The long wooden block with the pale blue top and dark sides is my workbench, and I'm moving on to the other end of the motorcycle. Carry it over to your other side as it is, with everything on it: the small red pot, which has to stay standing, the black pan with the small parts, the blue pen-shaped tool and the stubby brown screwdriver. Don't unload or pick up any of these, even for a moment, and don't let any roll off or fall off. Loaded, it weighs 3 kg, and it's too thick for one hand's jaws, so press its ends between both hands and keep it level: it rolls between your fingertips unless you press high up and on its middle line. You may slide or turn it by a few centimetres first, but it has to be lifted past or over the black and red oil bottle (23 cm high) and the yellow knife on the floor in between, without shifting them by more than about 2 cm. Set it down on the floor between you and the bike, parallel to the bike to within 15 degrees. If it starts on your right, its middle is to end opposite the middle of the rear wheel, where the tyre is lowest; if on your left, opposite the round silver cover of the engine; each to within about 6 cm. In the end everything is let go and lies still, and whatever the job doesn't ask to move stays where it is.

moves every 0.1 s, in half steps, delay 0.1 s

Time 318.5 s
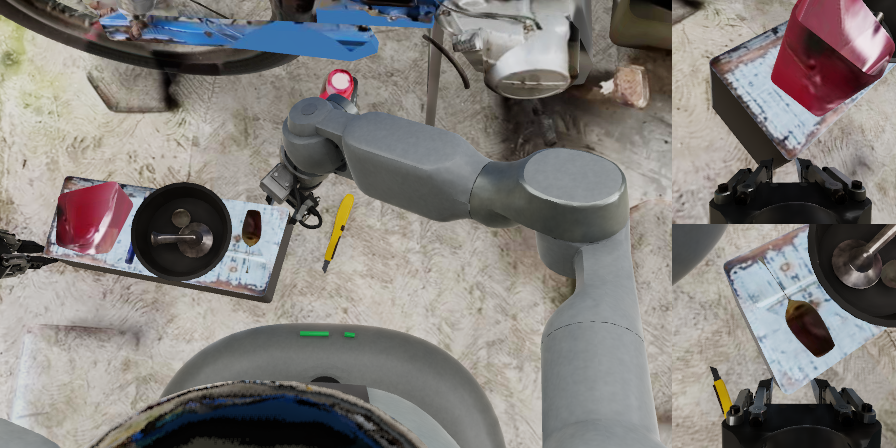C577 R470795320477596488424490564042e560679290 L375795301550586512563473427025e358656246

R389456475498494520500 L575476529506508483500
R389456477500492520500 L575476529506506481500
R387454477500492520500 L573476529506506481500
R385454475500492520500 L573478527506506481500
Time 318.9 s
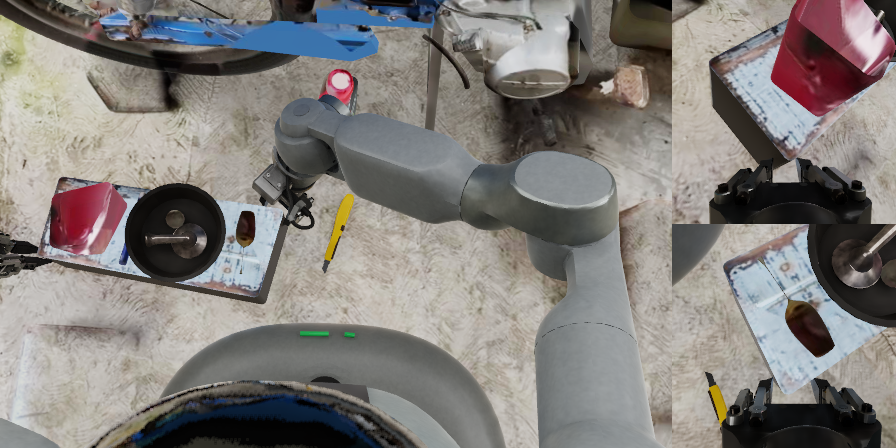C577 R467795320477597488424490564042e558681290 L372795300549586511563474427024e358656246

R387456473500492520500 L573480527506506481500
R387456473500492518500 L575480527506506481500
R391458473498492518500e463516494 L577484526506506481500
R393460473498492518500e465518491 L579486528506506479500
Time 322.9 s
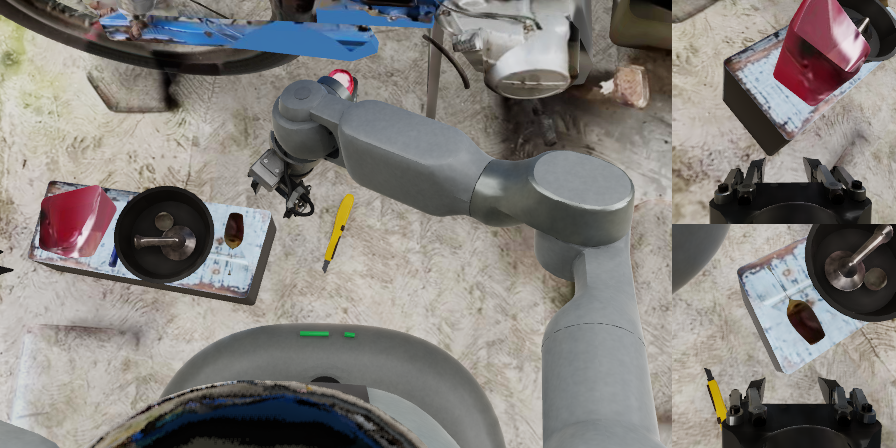C577 R468784322476596487423489563059e563679290 L358785297548587511563474427042e356652243

R576426513 L465432516
R575436511 L470440519
R555462507 L481464514
R535482507 L487482509
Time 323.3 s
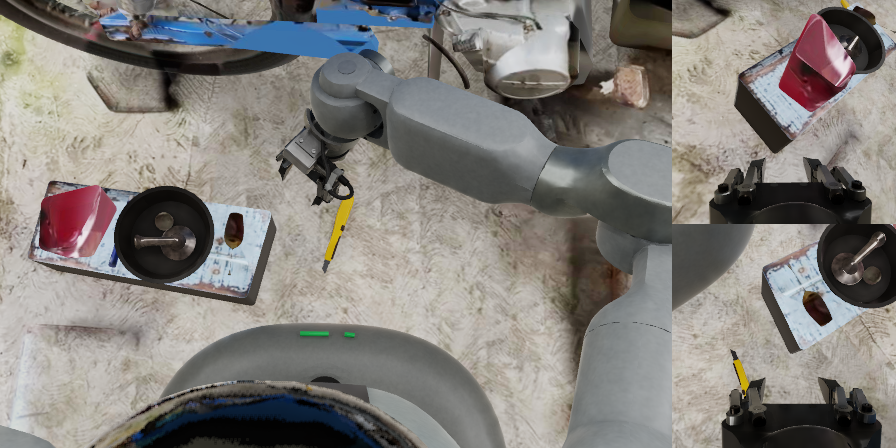C577 R480770324476596488423489563059e576672290 L352772299549587511563474427042e354646240

R522492500 L494492503
R522492504 L494492505
R520492504 L492492503
R515496505 L494494501
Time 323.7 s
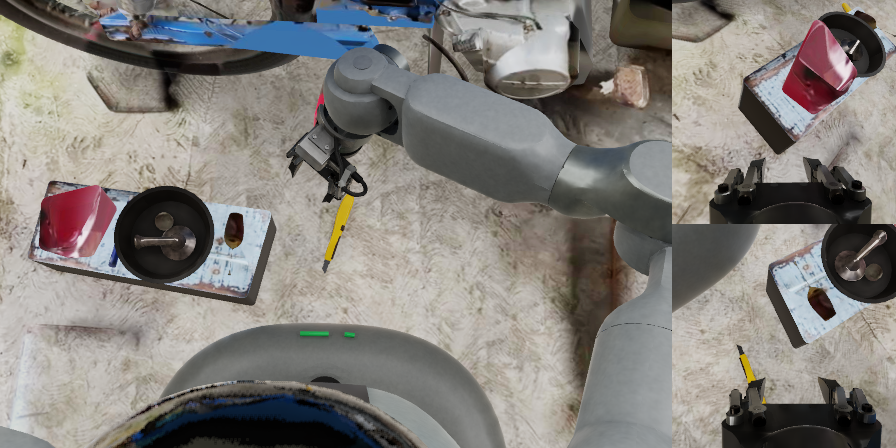C577 R484767324476596488423489563059e579670289 L351771300549587511563474427042e354646240

R510498503 L496496500
R508500503
R508500503
R508500503
R508500503
R508500503
R508500503
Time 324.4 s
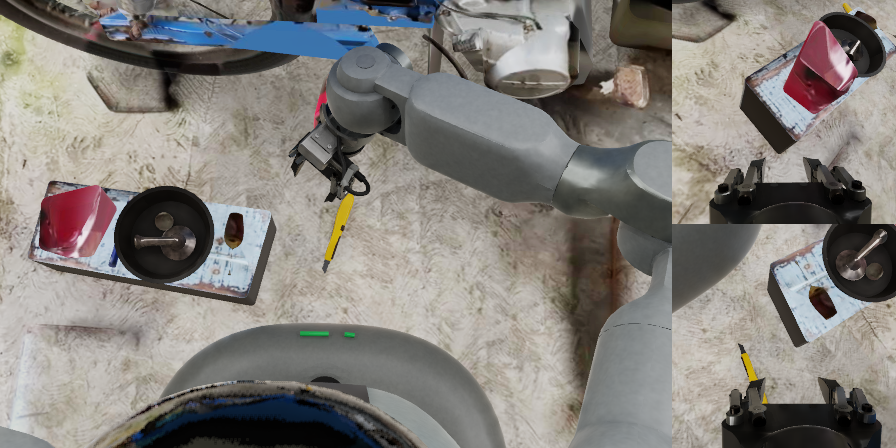C577 R485767324476596488423489563059e580670289 L350770301549587511563474427042e354645240

R506500501
hold
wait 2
R520498494
R539496486
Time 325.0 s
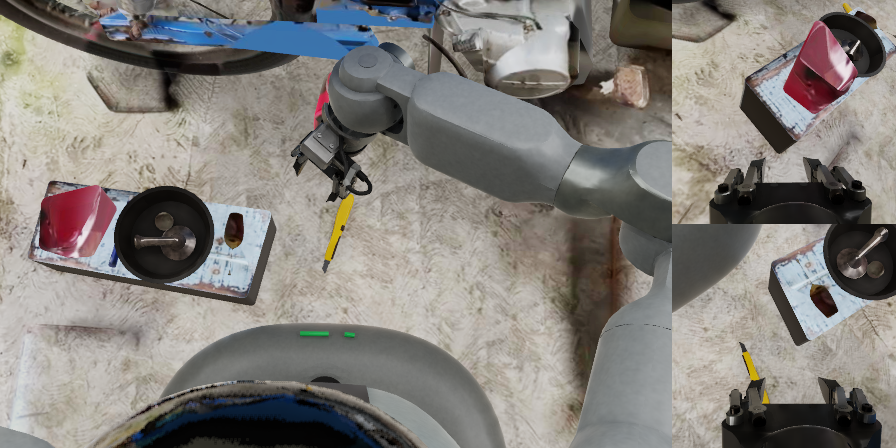C577 R486767324476596488423489563059e582670288 L350770301549587511563474427042e354645239

R560496480
R568496475
R568496473
R568494473
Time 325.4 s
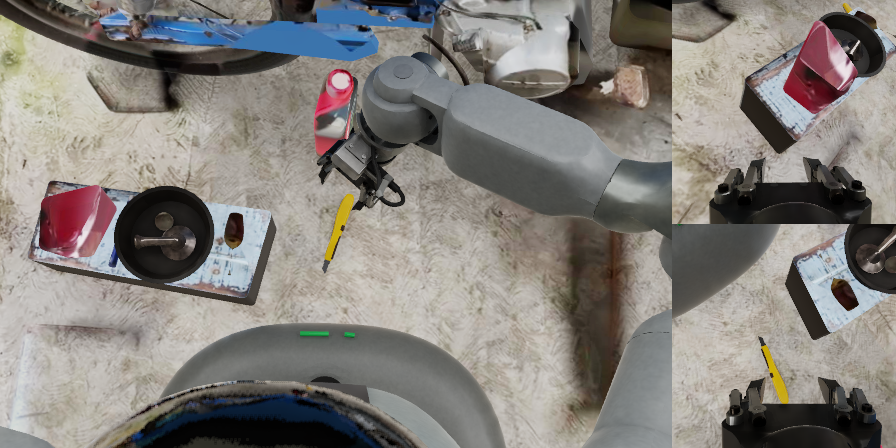C577 R497766320476596488423489563059e591668284 L350770301549587511563474427042e354645239

R570494473
R568496473e555472466
R543498484e534478480
R537498484
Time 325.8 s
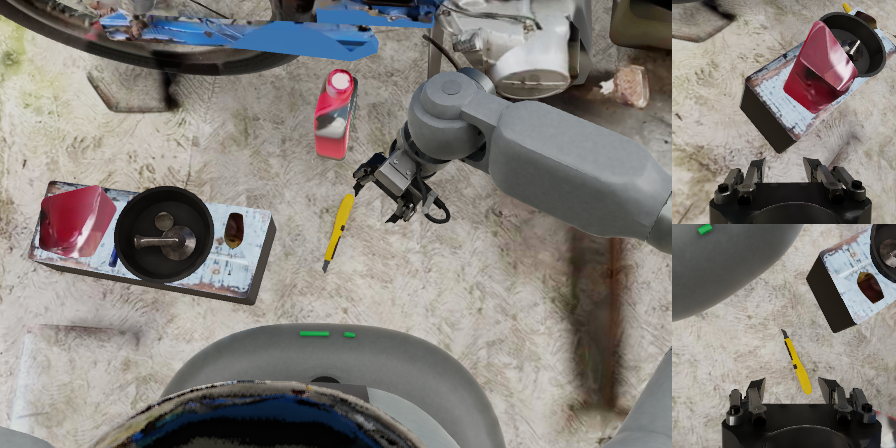C577 R509764315476596488424489564059e602664277 L350770301549587511563474427042e354645239

R534498482
R537498484
R531500489
R523500490
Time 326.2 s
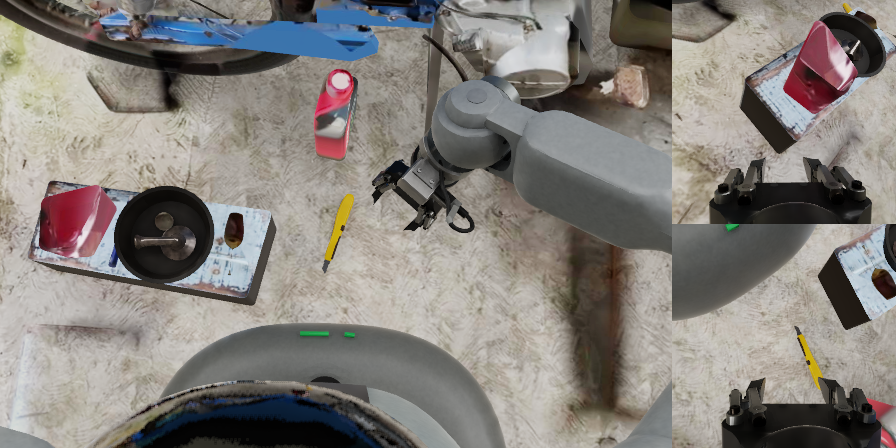C577 R516764312476596488423489563059e607662273 L350770301549587511563474427042e354645239

R516500494
R512500495
R512500495
R513500493
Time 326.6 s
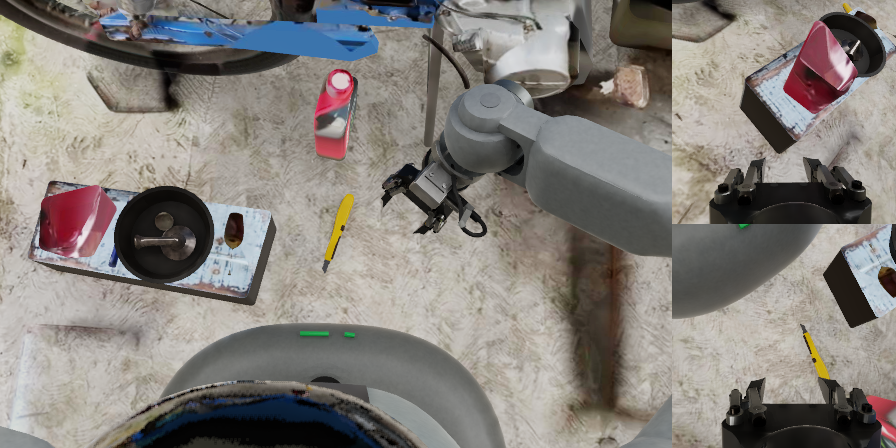C577 R519764311476596488424489563059e609661271 L350770301549587511563474427042e354645239

R513500493
R514500495
R510500497
R504500498
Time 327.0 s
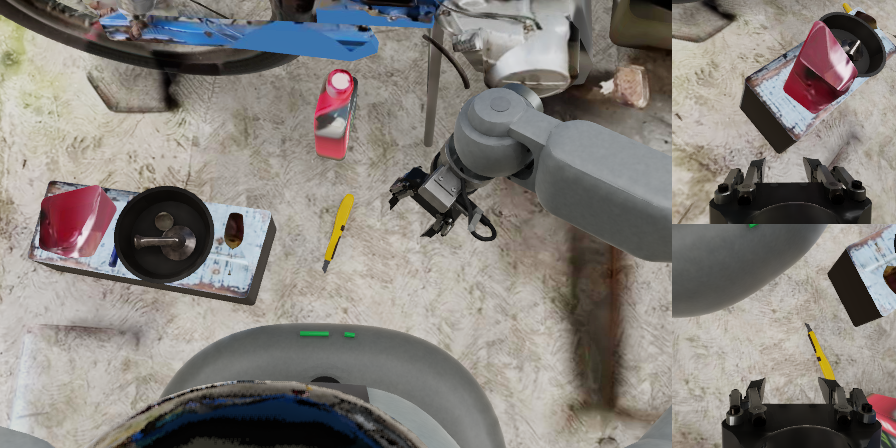C577 R522763310476596488424489564059e611660269 L350770301549587511563474427042e354645239

hold
hold
hold
hold
